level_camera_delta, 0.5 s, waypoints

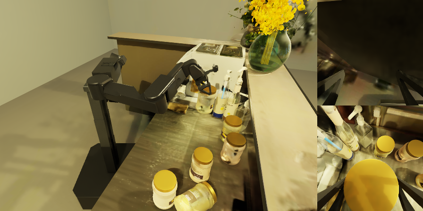R 282 474 860, 61 79 -5, -9 1 -100, 90. L -23 898 1310, 85 52 8, 1 14 -99, 99. Base. Camera 779, 0 56 83, 100 0 0

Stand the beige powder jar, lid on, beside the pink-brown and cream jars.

R504474495499504496481 L500500500500500500500 B500500500
